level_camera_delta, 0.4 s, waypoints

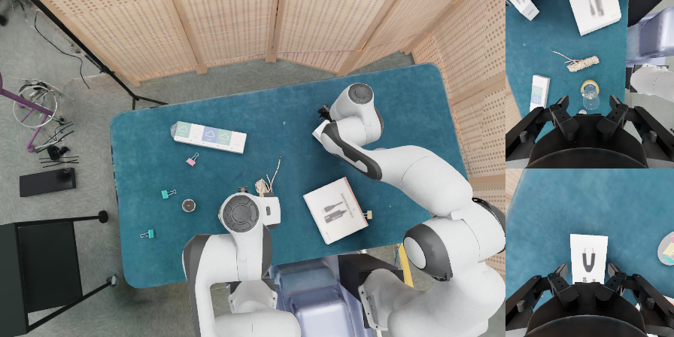R 309 1131 306, 0 100 -2, 71 -2 -71, 85. L -19 887 -26, 1 100 -2, 9 -2 -100, 85. Camera 1181, 0 99 12, 100 0 0

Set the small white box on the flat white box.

R501517502502501500500
